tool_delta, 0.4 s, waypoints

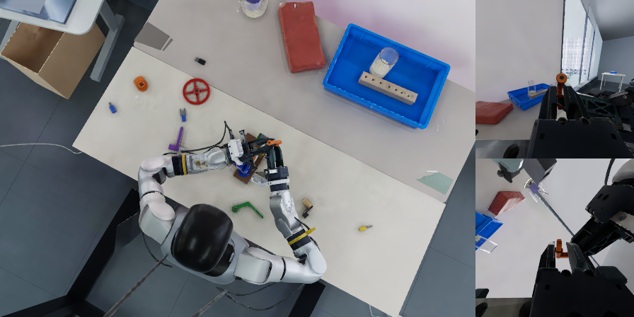R 102 1258 257, -14 -10 99, -74 -65 -17, 17. L 93 1224 261, 92 -32 24, 25 -2 -97, 9. Camera 1468, 0 98 17, 100 0 0

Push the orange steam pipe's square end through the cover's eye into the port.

R490500475501500504499 L502499500500501500491
